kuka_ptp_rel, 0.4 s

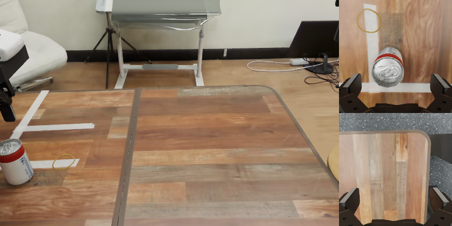R joints 1 -41 -1 -153 1 112 46, 333 -244 313, 1 2 -100, -100 1 -1, 85. L joints 5 -8 8 -154 3 147 56, 398 342 135, 1 1 -100, -100 0 -1, 85. Camera -35 18 465, 83 0 -56, -1 -100 -2

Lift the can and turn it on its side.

L: PTP_REL {A1 0.09, A2 7.54, A3 -0.31, A4 -0.13, A5 -2.22, A6 7.59, A7 1.73}
